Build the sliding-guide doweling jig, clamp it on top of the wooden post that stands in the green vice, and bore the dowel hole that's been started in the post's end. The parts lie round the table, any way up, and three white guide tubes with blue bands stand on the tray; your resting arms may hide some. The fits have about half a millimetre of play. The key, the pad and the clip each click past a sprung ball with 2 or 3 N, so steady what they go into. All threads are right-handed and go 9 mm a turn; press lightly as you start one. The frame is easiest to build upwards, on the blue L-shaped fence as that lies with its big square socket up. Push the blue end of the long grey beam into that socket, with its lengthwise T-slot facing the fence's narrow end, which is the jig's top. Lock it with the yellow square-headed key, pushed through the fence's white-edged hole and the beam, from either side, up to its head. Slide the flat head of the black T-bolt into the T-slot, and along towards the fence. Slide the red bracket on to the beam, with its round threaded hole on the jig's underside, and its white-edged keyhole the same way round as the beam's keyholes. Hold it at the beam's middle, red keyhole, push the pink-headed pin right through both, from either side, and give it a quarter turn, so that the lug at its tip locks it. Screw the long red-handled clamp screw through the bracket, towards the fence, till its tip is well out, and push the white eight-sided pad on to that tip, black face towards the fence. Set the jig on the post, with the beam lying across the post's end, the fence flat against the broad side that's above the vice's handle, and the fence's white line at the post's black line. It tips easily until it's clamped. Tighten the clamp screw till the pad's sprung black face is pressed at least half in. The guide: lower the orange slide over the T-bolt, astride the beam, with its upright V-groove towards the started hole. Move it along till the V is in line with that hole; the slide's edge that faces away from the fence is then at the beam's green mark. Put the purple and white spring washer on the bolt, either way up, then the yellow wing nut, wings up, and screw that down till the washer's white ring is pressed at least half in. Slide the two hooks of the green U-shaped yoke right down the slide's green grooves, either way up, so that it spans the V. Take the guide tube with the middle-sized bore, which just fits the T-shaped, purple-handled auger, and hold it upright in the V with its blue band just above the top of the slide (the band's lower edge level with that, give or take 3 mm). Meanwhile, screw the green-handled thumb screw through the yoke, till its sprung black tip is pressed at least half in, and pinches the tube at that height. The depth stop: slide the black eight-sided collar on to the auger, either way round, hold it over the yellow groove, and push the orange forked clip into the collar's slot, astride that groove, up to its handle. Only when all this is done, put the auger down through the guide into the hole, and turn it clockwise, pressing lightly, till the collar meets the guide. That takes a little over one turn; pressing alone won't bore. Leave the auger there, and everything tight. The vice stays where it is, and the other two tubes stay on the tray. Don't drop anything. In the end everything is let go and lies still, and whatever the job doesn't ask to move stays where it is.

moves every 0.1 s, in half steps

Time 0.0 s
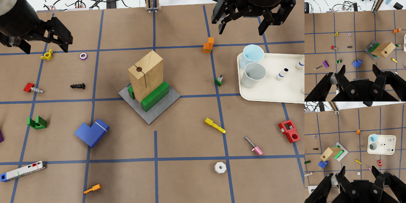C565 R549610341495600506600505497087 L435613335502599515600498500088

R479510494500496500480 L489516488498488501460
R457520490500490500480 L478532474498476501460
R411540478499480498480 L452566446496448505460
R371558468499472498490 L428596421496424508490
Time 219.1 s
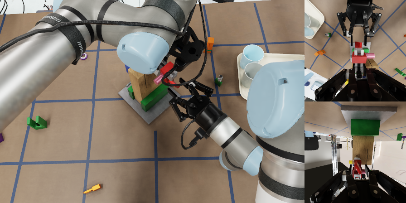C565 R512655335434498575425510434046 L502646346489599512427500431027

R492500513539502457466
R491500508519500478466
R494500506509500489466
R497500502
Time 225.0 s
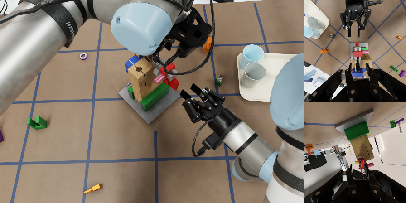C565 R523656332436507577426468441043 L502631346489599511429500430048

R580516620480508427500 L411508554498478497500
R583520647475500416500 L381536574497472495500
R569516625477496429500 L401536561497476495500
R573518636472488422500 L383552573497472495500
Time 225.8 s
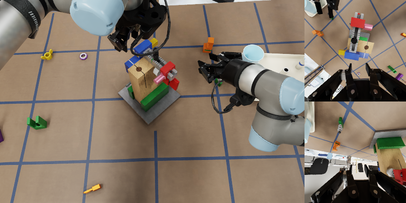C565 R540661362451554569420503440043 L478639360491599507444501417048

R567512633464452431500 L372574578497468495500
R556508614469456442500 L393564566497474495500
R567508630461442437500 L377576575497470495500
R569510637459430441500 L368592580496466493500
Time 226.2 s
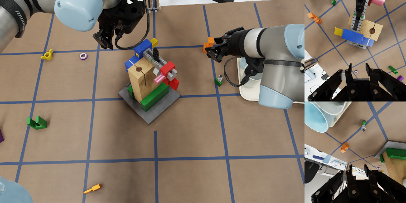C565 R547662377457574551434513426043 L464646369492600505454501411048

R576516647452418443500 L353610590496462493500
R569520637454416452500 L341626596496458491500
R562524622456418462500 L336636600496456491500
R542536592466438474500 L331642600496456491500
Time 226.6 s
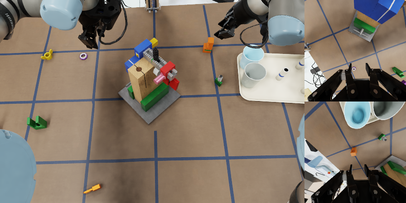C565 R556665394463590522465508407043 L446660380495600503469501405048

R526544564476456485500 L331646600494456492500
R511546538486474493500 L342640595494458492500
R503544522492486496500 L354634587496460493500
R498534511496494498500 L387622568497468495500
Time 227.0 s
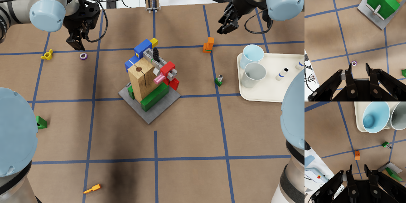C565 R559670400465593510478502402043 L428677391498600500486500401048

R496522505 L414612552498476497500
R497514502 L446592534498486497500
R497508502 L467576519499492498500
R497504502 L481552510
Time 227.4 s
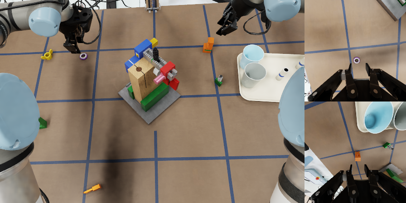C565 R558672401465593509479501402043 L420688396499600499494499400048

R497502502 L490534507
L494522502
L497514499
L497510499
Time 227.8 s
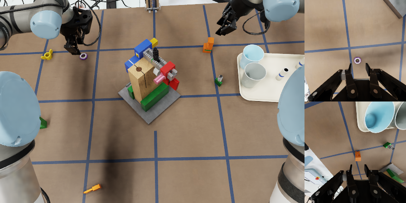C565 R558672401465593509479501402043 L419690397499600500494499400048

L497508499
L497508499
L497506499
L500504500
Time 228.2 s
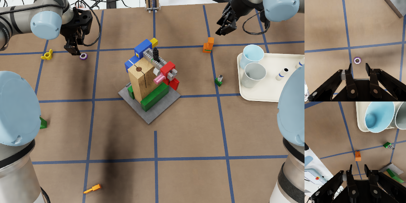C565 R558672401465593509479501402043 L419691397500600499495499400048

hold
hold
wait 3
R499524498499496503500 L500510500502496499500
R499546498499492503500 L499522503502490499500
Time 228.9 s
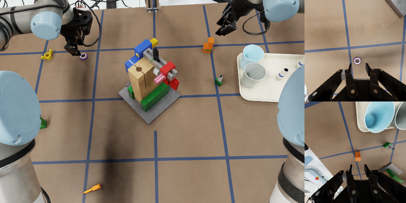C565 R558673401465593509479501402043 L419692397500600499495499400048

R496580498499490503500 L499544503502488499500
R494612499498490504500 L499566503502484499500
R494610499499492503500 L497566502502488499500
R496602501 L498562501500492500500
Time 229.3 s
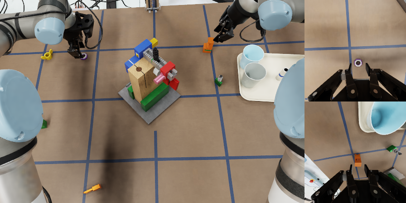C565 R557683401463593507483501401043 L419698397500600500501500400048

R496576501 L498548501
R497554499 L498534501
R498534501500500500460 L499522498500498500460
R498522501500500500460 L499514498500498500460
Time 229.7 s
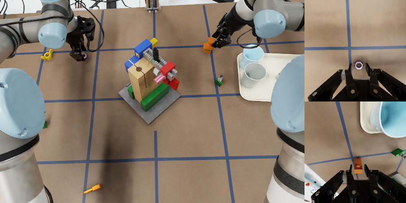C565 R557690401463593507484501401043 L419702397500600500502500400048

R498514501500500500460 L499508498500500500460
R500510500 L499506498
R500506500498500501470 L499504498500500500462
R499506498498500501472 L499504498500500500469
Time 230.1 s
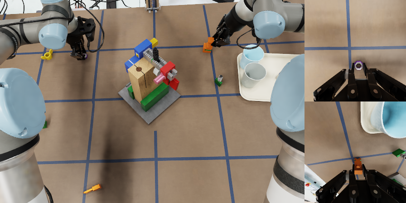C565 R557691401463593507484501401028 L419703397500600500502500400031

R499506498498500501472 L499504498500500500469
R499506498498500501472 L499504498500500500469
R500506500 L499504498
R500506500 L499504498
R500506500 L499504498
R500506500 L498504497
R500496500 L498492497
R500486500 L498480497
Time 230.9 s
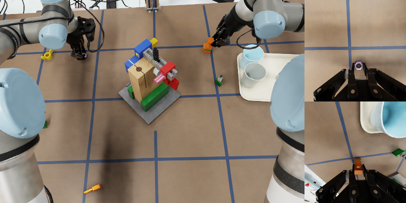C565 R557691401463593506484500401028 L419703397500600500502500400031

R500448500 L498446497
R501412502 L499410498
R488380493484516506490 L509386489501494497490
R477364484466532510490 L519376478504488495490
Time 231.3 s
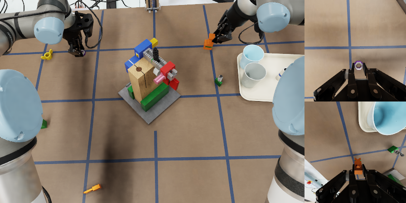C565 R557683400462592505482498402028 L419695397501600500503500400031

R450350461441556515490 L543372445505478489490
R427340440420576517490 L567372417506470487490
R405332422402588515490 L590374385508464483490
R390328410391596510490 L606374367507460481490
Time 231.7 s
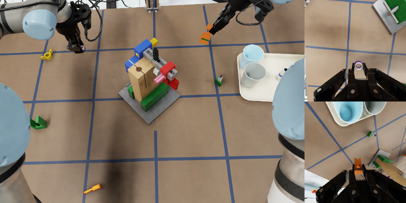C565 R549664394455589489457468415028 L426679388505600502514502401031

R383326403382598504490 L615374354508458480490
R379330400377598495490 L620374348508456480490
R378332399371596487490 L622376344510456479490
R378330399370594481490 L624376343510456479490
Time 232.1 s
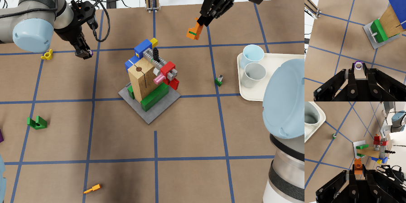C565 R535643382446577467431436464028 L440664371513599507532503405031

R377334397366590471490 L623376342510454479490
R375336395364588465490 L623376342510454479490
R371356389365582460490 L623376342510454479490
R368378381366576454490 L623376342509454477490
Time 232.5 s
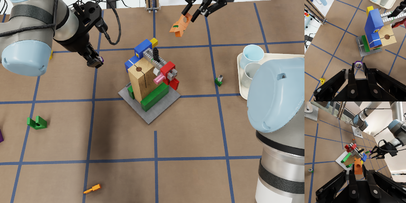C565 R520624370438560449422444528028 L455649352519597515550503414031

R373420378375566453490 L617384350508458480490
R378454377381558452490 L610390358507460481490
R399494394403544459490 L588412384506468484490
R416520409422534465490 L569430409506474487490
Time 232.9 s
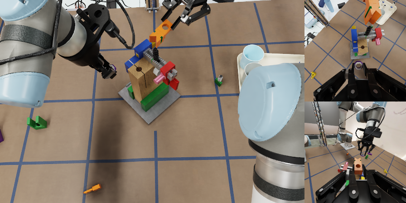C565 R506617356434545439427483566028 L468636335524595521564501423031

R444542437448522477490 L546454439503484491490
R465556461470514487490 L528472462502490496490
R480552477484508494490 L514484478
R489544488493504497490 L507492488
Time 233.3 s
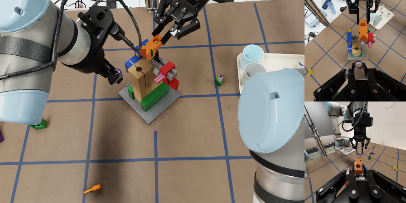C565 R501623350433539437432500573028 L472632330525594524568500427031

R494528494 L503496493
R496516498 L499498496
R497508499
hold
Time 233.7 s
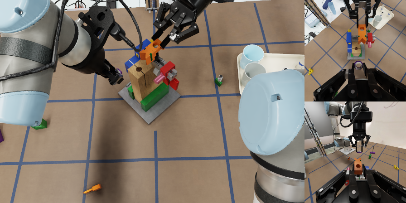C565 R500626349432539437432501573028 L473631329525594524568500427031

hold
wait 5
R500500500
R498502501498498501490
R498504501
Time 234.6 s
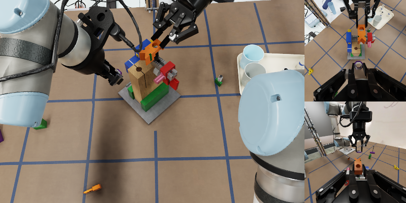C565 R500626349433539437432501573028 L472631329525594524568500427031

R498506504
R499510503
R499512503
R501512502
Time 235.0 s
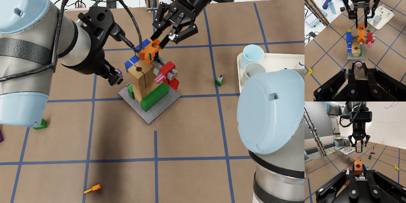C565 R500626349433538437432501573028 L472631329525594524568500427031

R501510502
R501512502
R501514502
R500512500
R500514500
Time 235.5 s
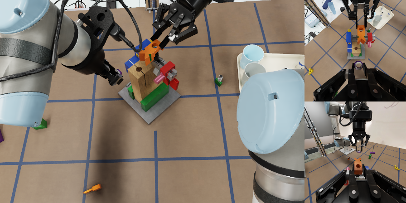C565 R500627349433538437432501573028 L472631329525594524568500427031

R500514500
R500512500
R500512500
R501512502
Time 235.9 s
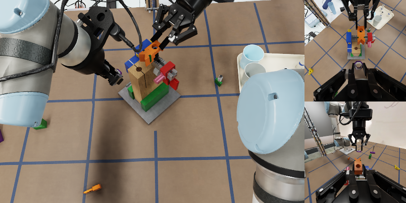C565 R500628349433538437432501573028 L472631329525594524568500427031

R501512502
R501514502
R500514500
R500514500
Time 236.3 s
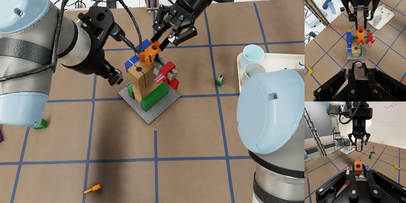C565 R500628349433538437432501573028 L472631329525594524568500427031

R502514499
R500514500
R501514502
R501512502
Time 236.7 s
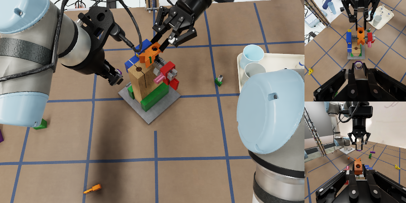C565 R500629349433538437432501573028 L472631329525594524568500427031

R501512502
R503512501
R502514499
R502514499
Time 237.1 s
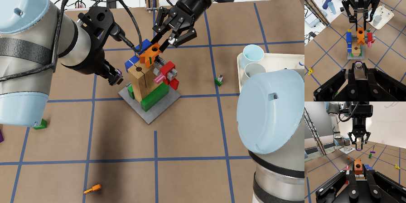C565 R500630349433538437432501573028 L472631329525594524568500427031

R503514501
R501512502
R501512502
R501512502
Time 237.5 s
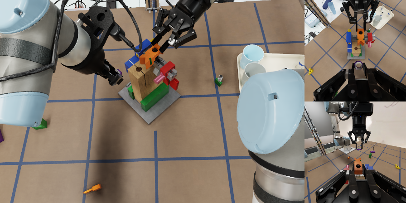C565 R500631349433538437432501573028 L472631329525594524568500427031

R501514502
R501514502
R503514501
R502514499
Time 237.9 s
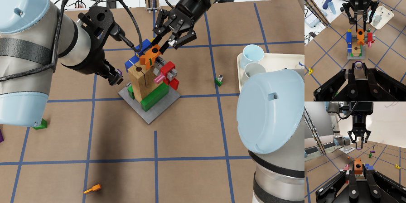C565 R500632349433538437432501573028 L472631329525594524568500427031

R502514499
R503514501
R503514501
R501512502
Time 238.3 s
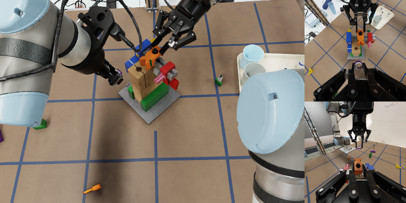C565 R500633349433538437432501573028 L472631329525594524568500427031

R501512502
R501514502
R503514501
R503514501
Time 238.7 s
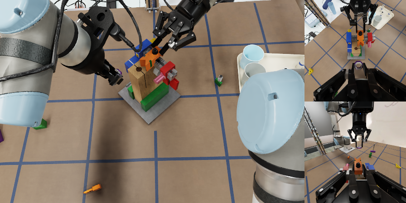C565 R500634349433538437432501573028 L472631329525594524568500427031

R503514501
R503514501
R501514502
R501514502
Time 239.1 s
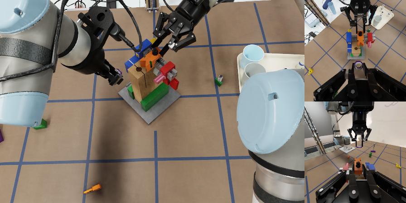C565 R500635349433538437432501573028 L472631329525594524568500427031

R501514502
R501514502
R503514501
R502514499
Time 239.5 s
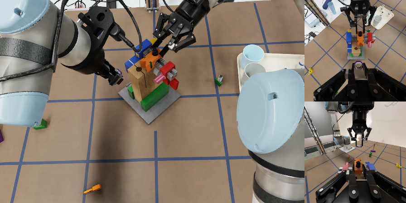C565 R500636349433538437432501573028 L472631329525594524568500427031

R502514499
R503514501
R503514501
R500500500
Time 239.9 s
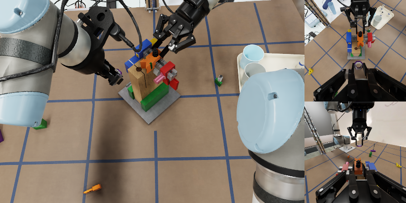C565 R500637349433538437432501573028 L472631329525594524568500427031

R500500500
hold
hold
hold
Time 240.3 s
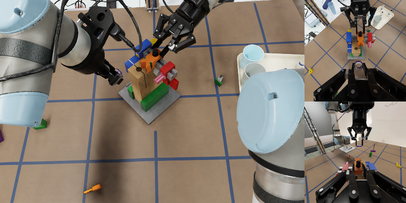C565 R500636349433538437432501573028 L472631329525594524568500427031

hold
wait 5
R501504502
hold
R501504502
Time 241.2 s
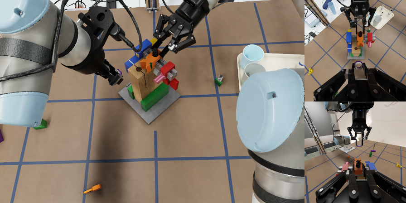C565 R500637349433538436432501573028 L472631329525594524568500427031

R502506499
R502506499
R502506499
R502508499
R502506499
R502506499
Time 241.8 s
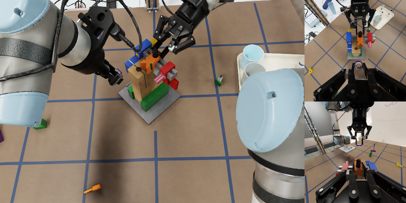C565 R500638349433538436431501573028 L472631329525594524568500427031

R502504499
R500504500
R500504500
R500500500
hold
R500498500
R503496501
R503494501
R504492502
R504492502
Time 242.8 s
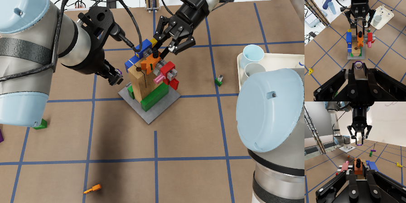C565 R500638349433538436431501573028 L472631329525594524568500427031

R503494501
R503496501
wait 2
R502498503
R501498504
R501498504
R497500507
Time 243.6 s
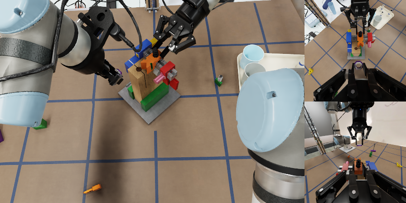C565 R500637349433538436431501573028 L472631329525594524568500427031

R500500500
hold
hold
hold
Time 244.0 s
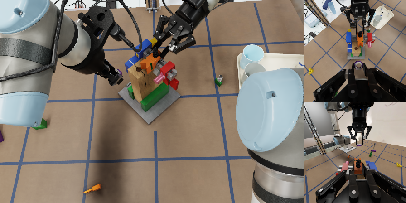C565 R500638350433538436431501573028 L472631329525594524568500427031

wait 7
R498502501
hold
R496504505
R493504507
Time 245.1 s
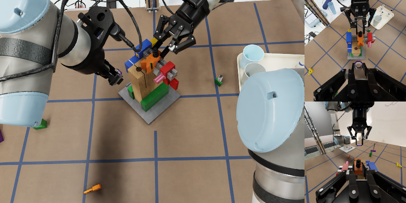C565 R500637349433538436432501573028 L472631329525594524568500427031

R489506509
R489508512
R487508513
R486508514
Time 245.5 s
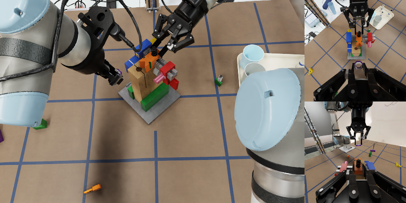C565 R499638351433538437432501573028 L472631329525594524568500427031

R486508514
R486506514
R487506513
R488506511
